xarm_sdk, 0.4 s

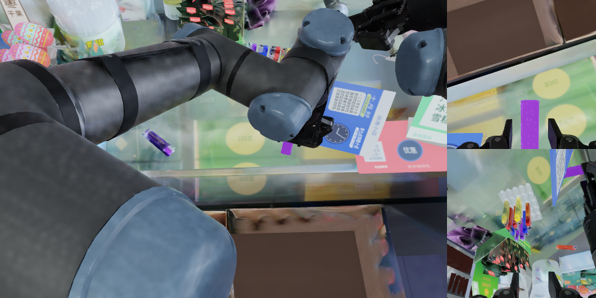R 559 -249 251, 36 61 -71, -86 50 0, 34. L 469 -171 32, 0 0 -100, 30 95 0, 40. Camera 75 -6 751, 46 -3 -89, -4 -100 1
right.set_servo_cartesian([559.1, -249.2, 250.7, -179.7, 45.0, -120.1])
right.set_gripper_position(325)
left.set_servo_cartesian([468.5, -171.1, 32.4, 179.8, 0.2, 162.3])
left.set_gripper_position(387)

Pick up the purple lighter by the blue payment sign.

right.set_servo_cartesian([559.2, -249.1, 250.6, -179.8, 45.1, -120.2])
right.set_gripper_position(324)
left.set_servo_cartesian([468.6, -171.1, 15.1, 179.8, 0.0, 162.3])
left.set_gripper_position(384)
